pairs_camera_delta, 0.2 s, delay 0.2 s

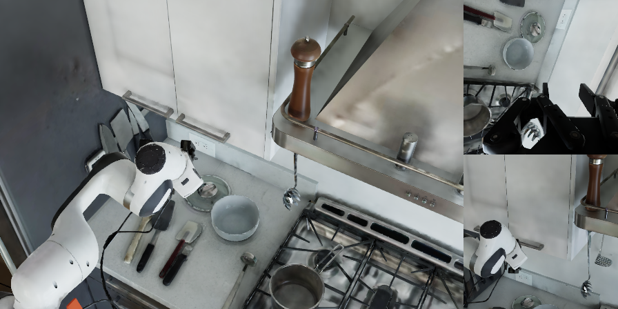R -109 38 1611, 21 8 97, 10 -99 6, 49. Camera 1753, 0 -67 -74

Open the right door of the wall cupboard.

position x=-40 y=-64 z=+1 rotation rx=+19.8 ry=+1.1 rz=+8.4 grip=-8
